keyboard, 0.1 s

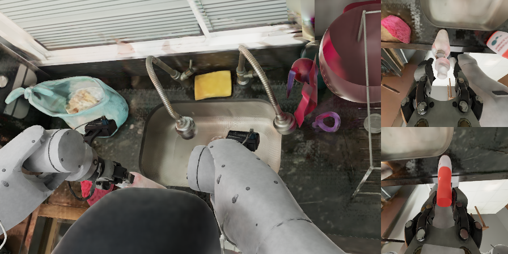R -125 770 126, 1 100 0, 98 -1 -19, 33. L -427 708 173, -1 100 0, 100 1 -6, 45. Camera 978, -31 88 36, 94 33 0

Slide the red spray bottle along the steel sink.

R> x21 L> d1 x25
